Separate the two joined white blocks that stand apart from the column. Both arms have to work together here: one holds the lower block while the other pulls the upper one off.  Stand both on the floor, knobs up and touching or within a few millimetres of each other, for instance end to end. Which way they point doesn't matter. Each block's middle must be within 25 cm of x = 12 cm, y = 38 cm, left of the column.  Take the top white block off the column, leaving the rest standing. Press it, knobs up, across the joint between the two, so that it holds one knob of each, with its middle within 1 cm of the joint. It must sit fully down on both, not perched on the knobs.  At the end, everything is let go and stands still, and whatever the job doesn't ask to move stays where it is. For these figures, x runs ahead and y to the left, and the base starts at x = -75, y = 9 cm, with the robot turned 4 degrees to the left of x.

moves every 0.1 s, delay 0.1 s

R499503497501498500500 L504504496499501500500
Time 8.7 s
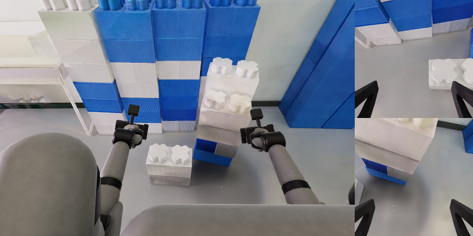C547 R583664382516568572598478498089e569609267 L443661388491565575598520495089e449608269

R500506493502497499500 L507510491498502500500
R498511487505494499500 L515517484498504500500
R496519480505491499500 L518526476496505500500
R497519481503493499500 L513524477496504500500
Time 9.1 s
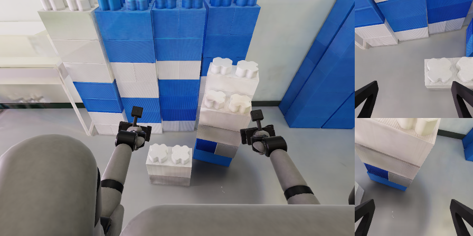C547 R583664381513562578597478502089e570609263 L449663385494566575598519491089e450609268

R498516482504493499500 L511522478496504501500
R495514483506491499500 L514522478497505501500e505507484
R497516480506490498500 L519525476496506500500e506507483
R498517482503493498500 L514523479496503499500
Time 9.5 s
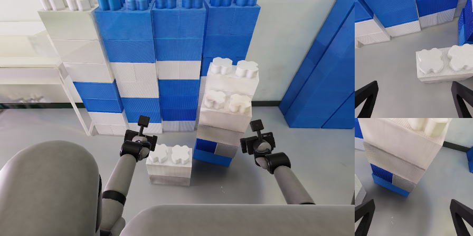C547 R581668376505554584597476510089e572611255 L455671378499568573597519484089e450611262

R498519482503493499495 L517520481497504499495
R496516482505491499495 L519521479497504500495
R497518479506490498500 L523526475496506500500
R499518482503494498500 L514521479496504500500
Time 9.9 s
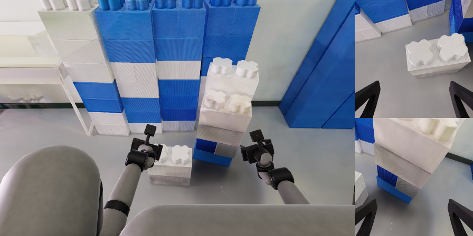C547 R579672371496546589595473518084e573611250 L463678371504570571596517478084e451612258

R498518482503494499500 L511520481497504500500
R496514484506491499500 L513523477496505501500
R497518480506490498500 L519529472495506501500
R501514485503494498500 L512524477496504501500
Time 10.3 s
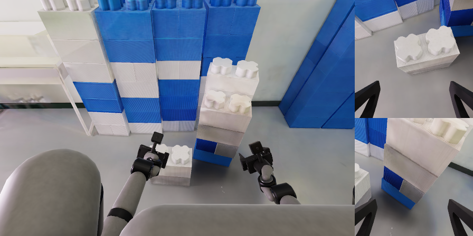C547 R576678364487539591592470525084e573611249 L470684365509572569595515471084e452613255

R499512486504494499500 L510521479496504501500
R496510486507491499500 L515522477497505500500
R498518480506491498500 L520526474496506500500
R496513487504493499500 L511524476496504501500
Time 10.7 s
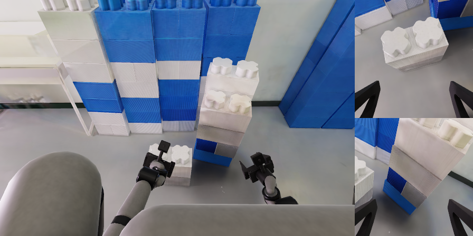C547 R576683357479531593588466532084e573611252 L477691358514574566593514465084e453614253

R494511490504493500495 L512521479496504500500
R494506492507492499495 L517522479497505500500
R493511488507491499500 L522526475496506500500
R493512489505493500500 L514523479496504500500
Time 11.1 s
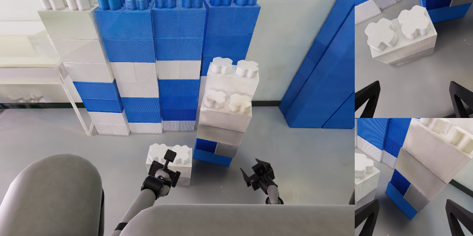C545 R585679354470524592584461538079e581604262 L494690352518576562590512459084e464608252

R497521485503494500500e497520507 L508527478496504502495
R490517485507491500500 L511527476496505502495
R491517484507490499500 L519530472496506501500
R495518488504493500500 L509526478496503501500
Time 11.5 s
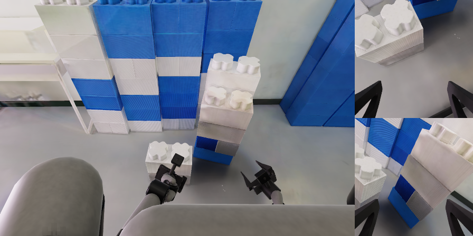C546 R578679345460517590579457543079e576607261 L497693341522578559588510453079e459612245

R498515493502496500500 L499519486498501502500
R499516488503495499500 L504520485498503501500
R497517482506492499500 L513525479497505501500
R496522477505491498500 L519532471495506501500
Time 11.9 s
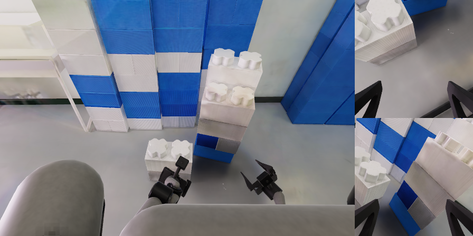C546 R575672346453511588576453546079e577605264 L501689339525579556586508450079e458610244

R498520484504493499500 L508526479496503502500
R500516491502496500500 L499517489
R499516489503495500500 L503520486498502502500
R497517482506492499500 L512526478497505501500
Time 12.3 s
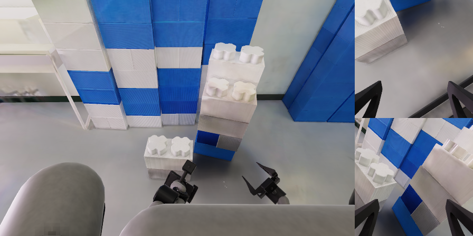C546 R576672343446506584571450549079e581608264 L510690335528581552583506445079e460613244

R497520479506491497500 L518531472496506501500
R500518487504493499500 L506525480497503502500
R501514492502496500500e512514503 L499517489
R500515489504495500494e512516500 L503520487498502502500
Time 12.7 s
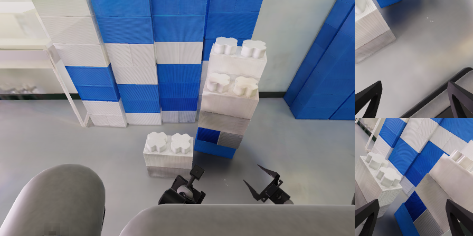C546 R570667328439501579566446551079e579607255 L512687320532582548580504440079e454612234

R499514485507492499494e513519500 L513525479497505502500
R498521480507490499500 L518530474497506501500
R500517487505493499500 L508525483498504502500
R499518485508491499500 L506526482497503502500
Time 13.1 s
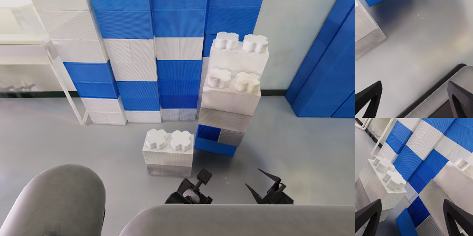C546 R572661326432495573561441553073e586602258 L522683318536583543576501435079e457609237

R497519479508491496500 L512527479497504502500e502530493
R499521481505491499500 L508522483498503502500
R500521484502494501500 L504518488498502501500
R500519483504493499500 L503514493
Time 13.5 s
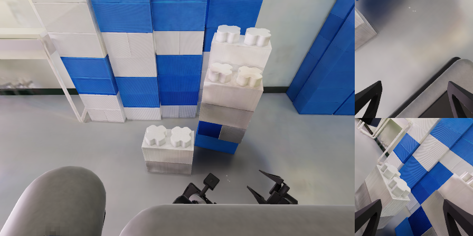C546 R572655327425490565554435553073e592601258 L529679318537584540573500432079e459608241

R501516487505494499500 L498515493
R500519484505493500500 L499515492499501502500
R498520482504493498500 L499515493499501502500
R499517487504494500500 L498514493
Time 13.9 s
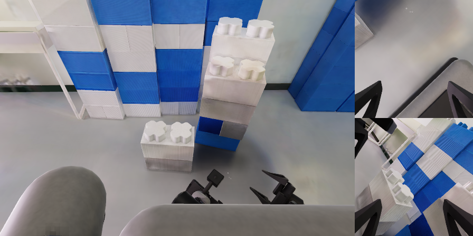C546 R568651317419486556549430553073e593603247 L528674310538584539572499431079e455611234

R503513493502497501500 L495511498
R502514491502496500500 L494510499
R499513489503495499500 L496509496
R499515487502495499500 L496508498
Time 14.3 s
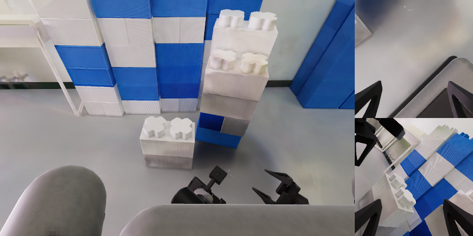C546 R570643313416483551546428551073e599599241 L530664308538584538572500430079e457609233

R500514489502496499500 L496510497
R501512491502497499500 L497506497
R501509494
R501509494501498499500 L499497500
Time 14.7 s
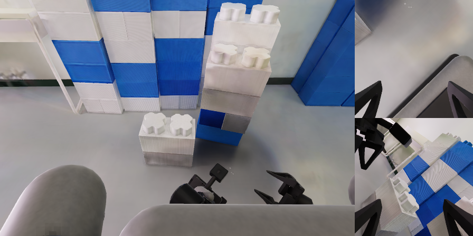C546 R567637311414481547544426551073e599596239 L528658309537585538571500430079e454607234

R500508493502497499500 L499496499
R501508494502497499500 L500497500
R501509495
R501505496
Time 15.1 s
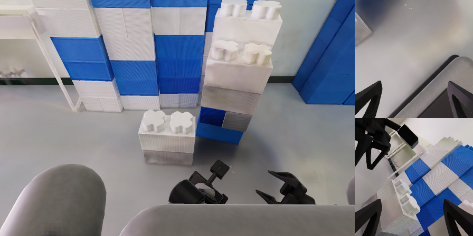C546 R569636309412481543541424550073e603597237 L530656308537585538572500431079e457609234

R502503498 L500497500e501500499
R502504498 L500497500e501497499
R501503498 L500497500
R501502499 Le501496499
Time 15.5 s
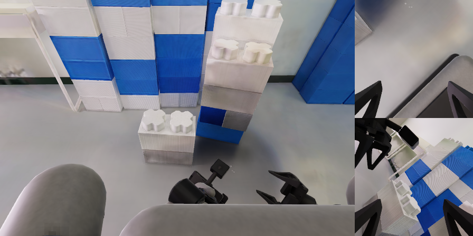C547 R567639306412480543542424550073e601600234 L527657306537585538571500430079e454612233

R501502499 Le501496499
hold
hold
hold
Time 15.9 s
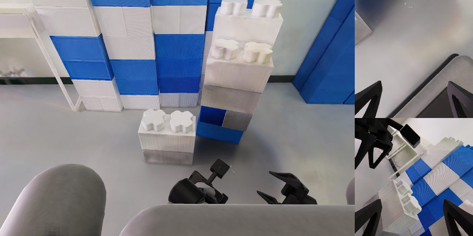C547 R567639306412481544541424550073e601600234 L527657306537585538571500430079e454612233

B505503500
B509505499
B513507498
B516509498
B517510498
B517510498
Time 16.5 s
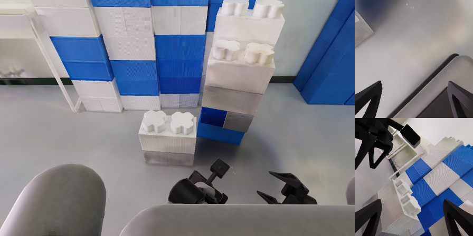C545 R568634312412481543541424550073e602594240 L528652312537585538572500430079e454606238

B517510498
B517510497
B517510497
B517510497
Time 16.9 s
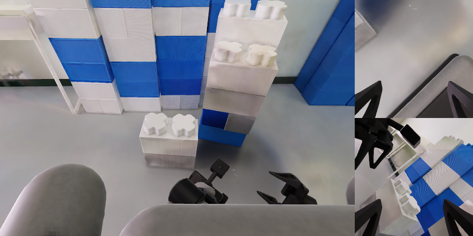C546 R571635310411481542541424551073e606595238 L531653309536585538572500431079e459608235

B517510498
B517510498
B517510498
B517510497
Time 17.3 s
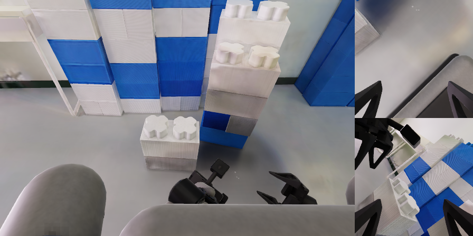C546 R566634307412481543541424550073e600595235 L526652307537585538571500430079e453607234

B517510497
B517510497
B517510498
B517510498
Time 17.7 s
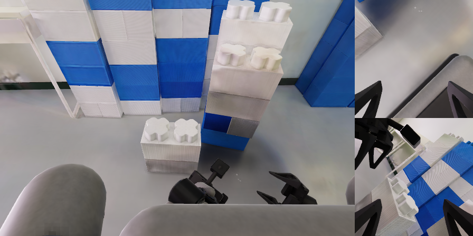C546 R567634316412481542541424551073e601595244 L527652316536585538572500431079e454607242

B517510498
B517510497
B517510497
B517510497
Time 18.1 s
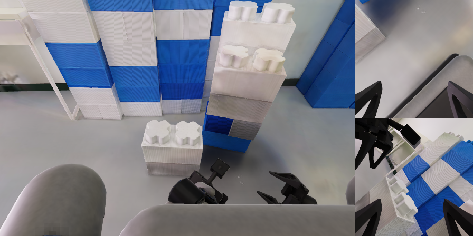C546 R566634310412481544542424550073e600594238 L526652311537585538571500430079e453607237

B517510497
B517510498
B516510498
B516510498
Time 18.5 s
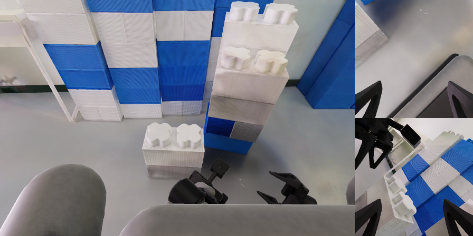C547 R568635309412481543541424550073e602596237 L529653309537585538571500430079e455608236

B516510497
B517510497
B517510497
B517510498
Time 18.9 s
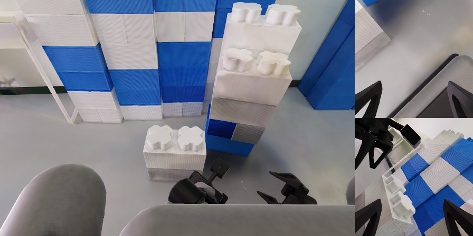C546 R566635310412481543541424550073e600596238 L526653310537585538572500430079e453608236

B517510498
B517510497
B517510497
B517510497
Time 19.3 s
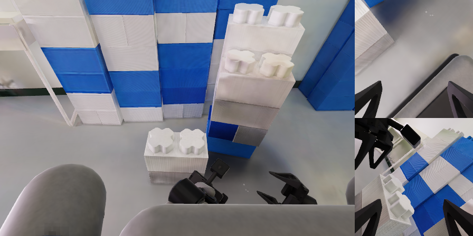C546 R569635309412481543541424550073e603596237 L529653309537585538572500430079e456608235

B517510498
B517510498
B517510497
B517510497
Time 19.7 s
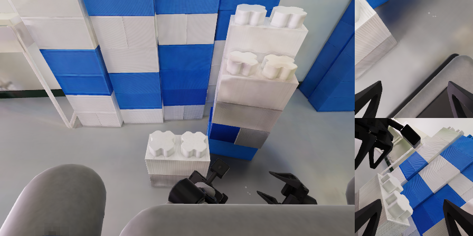C545 R569633313412481543541424551073e603593241 L529651313537585538572500430079e456606239

B517510497
B517510498
B517510498
B517510498
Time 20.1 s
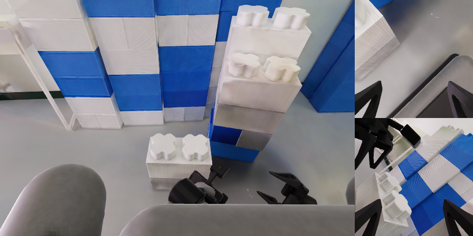C546 R567637312412481543541424550073e601598240 L527655312537585538571500430079e454610238

B517510497
B517510497
B517510497
B516510498
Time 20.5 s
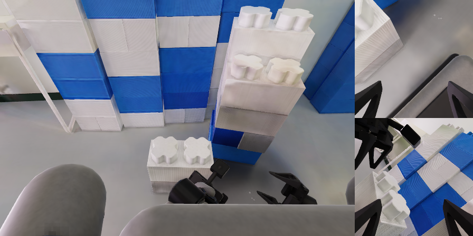C546 R565637308412481544542424550073e598598236 L525655309537585537571500429079e451610236

B516510498
B516510498
B517510497
B517510497
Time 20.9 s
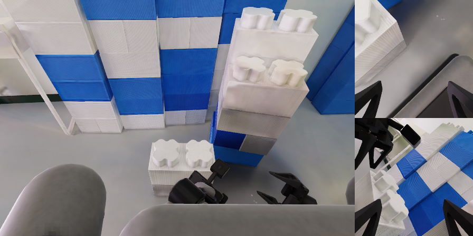C546 R567636310412481543541424551073e601597238 L527654310537585538572500430079e454609236

B517510498
B517510497
B517510497
B517510497
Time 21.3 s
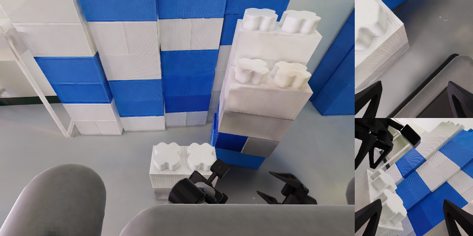C546 R566634312412481543541424551073e600595240 L526652311537585538572500430079e453607237

B517510498
B517510498
B517510498
B517510497
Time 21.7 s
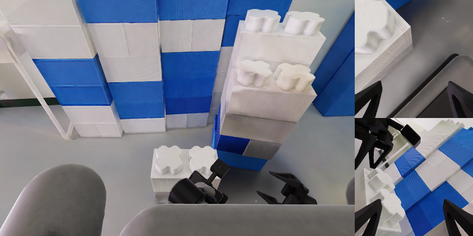C546 R567635310412481542541424551073e601596238 L527653310537585538572500431079e454608236

B517510497
B517510497
B517510498
B517511498
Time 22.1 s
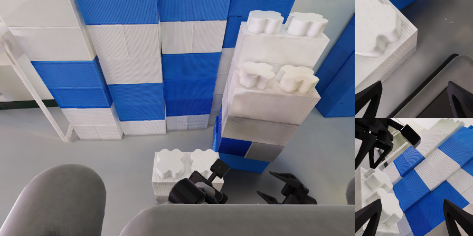C546 R568634312412481543541424551073e602595240 L528652311537585538572500431079e455607237

B516511497
B516510497
B516510497
B517510498
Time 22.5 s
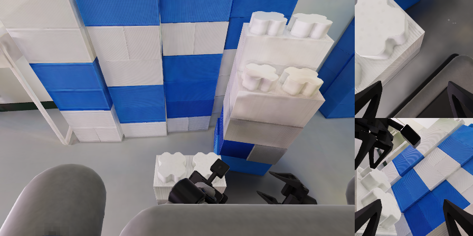C546 R569634311411481542540424551073e604595240 L529652311536585538573500431079e457607236

B517510498
B517510497
B517510497
B517510497
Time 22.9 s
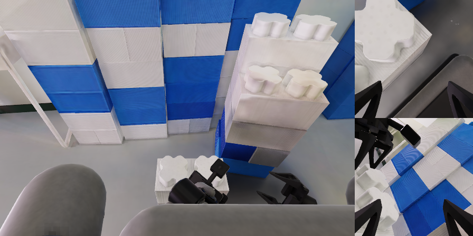C546 R566638314411481542540424551073e601598242 L526655313536585538573500431079e454610238

B517510498
B517510498
B517510498
B517510497
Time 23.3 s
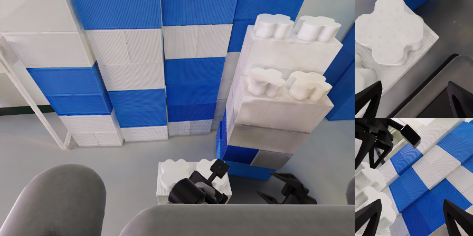C546 R567635309411481542540424551073e602595238 L528653309536585538572500431079e455608234

B517510497
B517510497
B517510498
B516510498
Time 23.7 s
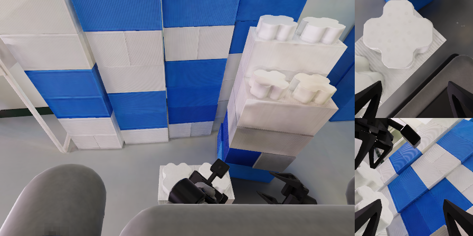C546 R566634309412481543541424551073e600595237 L526652309537585538572500431079e453607234

B516510498
B512508498
B508506499
B504503499
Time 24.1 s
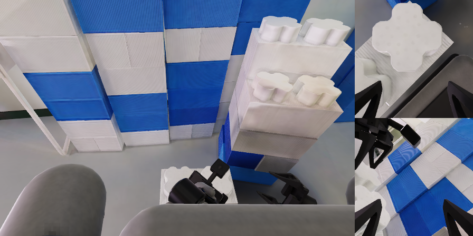C546 R568635312411481542541424551073e603595240 L528652312536585538572500431079e456607237

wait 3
L501504502
L502508504
L505516508
L507520514
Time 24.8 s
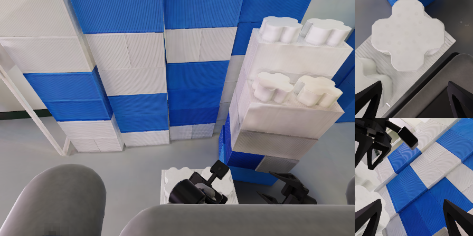C546 R566637309412481543541424550073e600598237 L526658309536586537571500430079e453610235

L508523517
L509523515
L507515511
L506511509
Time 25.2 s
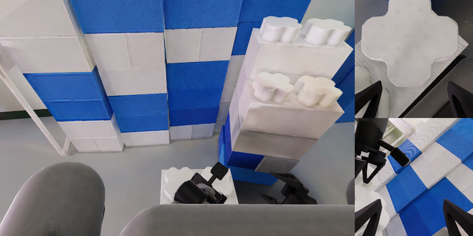C546 R566637309412481543541424550073e600598237 L528668313536586537571500430079e456611238

L505511509
L505511507
L504507505
L504504506
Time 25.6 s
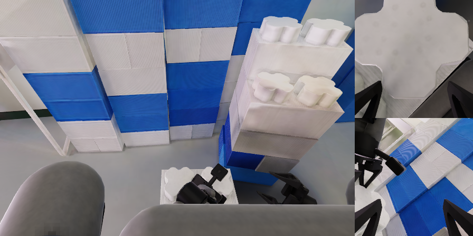C546 R566637309412481543541424550073e600598237 L529673314536586537571500430079e458612239

L504504506
L504505506
L504505506
L502506505
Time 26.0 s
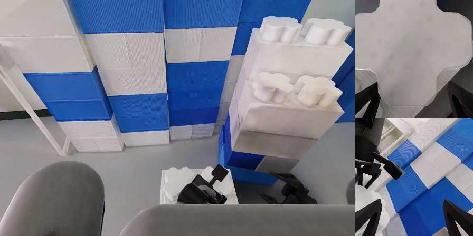C546 R566637309412481543541424550073e600598237 L530675315537585537571500430079e459612240

L501507504
L500506503499499500460
L499505501499499500460
L501503499499499500460
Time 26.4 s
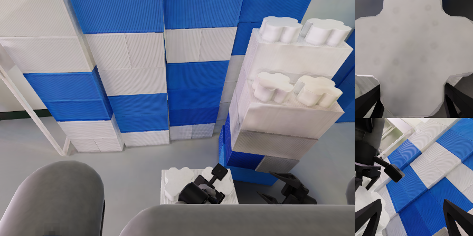C546 R566637309412481543541424550073e600598237 L531676317537585539572501431062e460613240

L502502499499500500460
L503502499499500500460
L502502499499500500460
L501502499
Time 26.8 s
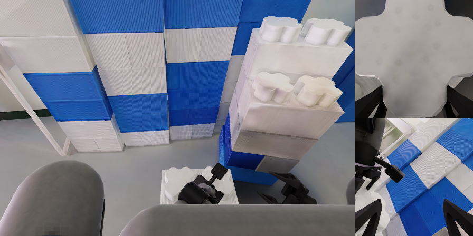C546 R566637309412481543541424550073e600598237 L531676318536585539572501431059e460613240

L501502498
L501502498
L501502499
L501502498
L501502498
L501502499
L501502498
L501496499
L501489499
L496478500499502500490
L492469503501504499490
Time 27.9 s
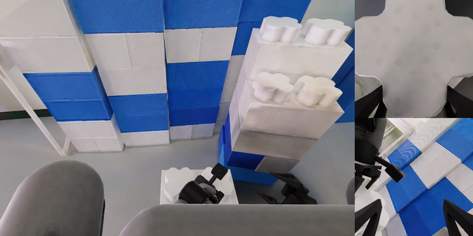C546 R566637309412481543541424550073e600598237 L530675316535586536572500431059e459612241

L483466511502507499490
L475471513501510501490
L476479510501509502490
L472483513502510502490
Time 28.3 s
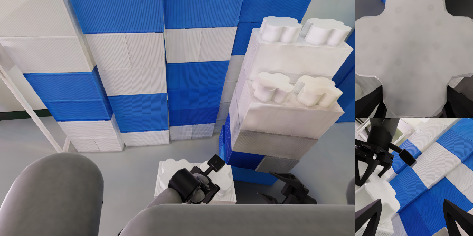C546 R566637309412481543541424550073e600598237 L525663318540586532565499424059e450609246

L469485513500512501490
L465484515501513502490
L463483519502513503490
L466483516501514501490
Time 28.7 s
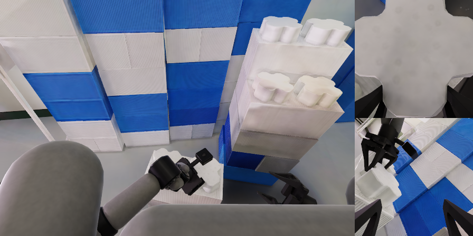C546 R566637309412481543541424550073e600598237 L513659322543587524552498414059e436600253

L466484515501513501490
L464484516502513502490e465456520
L464483515501514502490e468453519
L462483517501514503490
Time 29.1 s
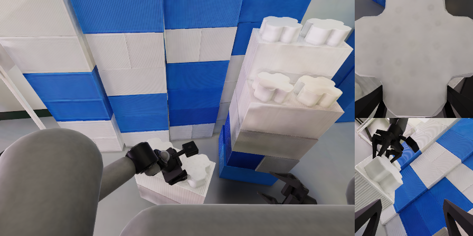C546 R566637309412481543541424550073e600598237 L501654327546587515535498406059e423587260

L462483517501512502490
L463483515500511501490
L468484513500509501490
L470482511498505498490
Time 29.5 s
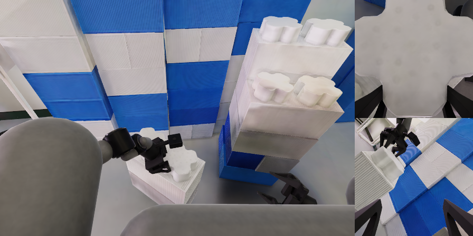C546 R566637309412481543541424551073e600598237 L488649332547588506518497402059e415573263

L471477510496503495490
L474474507493497493490e488470501
L478473506492492492490e490472500
L483472504492490490490
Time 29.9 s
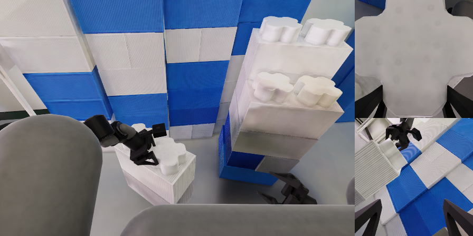C546 R566637309412481543541424551073e600598237 L479641334555584499518486403059e411564263

L484472505492489489490
L483474502490488489490
L484475500490488489490
L484474500490489489490
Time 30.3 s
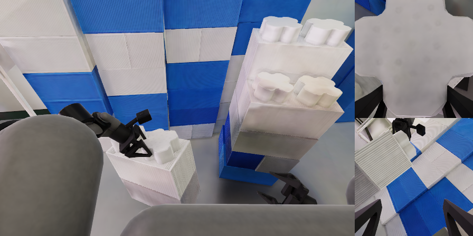C546 R566637309412481543541424551073e600598237 L473631335568573498531469410059e409556262

L485474501490489489490
L485473502490489489490
L484472503491488490490
L484470505491488490490
